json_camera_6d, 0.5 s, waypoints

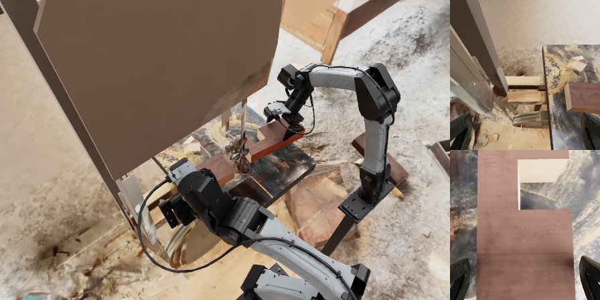R 192 -79 1225, -42 72 56, -50 -70 51, 98. L -109 100 814, -54 -18 82, 75 -53 38, 98. Camera 1015, 0 -59 -81
{"right": {"position": [0.192, -0.079, 1.225], "rotation": [-0.754, 0.063, -0.654, -0.503, -0.695, 0.513], "gripper": 0.098}, "left": {"position": [-0.109, 0.100, 0.814], "rotation": [-0.369, -0.826, -0.427, 0.754, -0.534, 0.382], "gripper": 0.098}}

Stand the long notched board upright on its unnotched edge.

{"right": {"position": [0.194, -0.060, 1.253], "rotation": [-0.757, 0.062, -0.651, -0.502, -0.693, 0.517], "gripper": 0.098}, "left": {"position": [-0.109, 0.100, 0.814], "rotation": [-0.368, -0.826, -0.427, 0.754, -0.534, 0.382], "gripper": 0.098}}
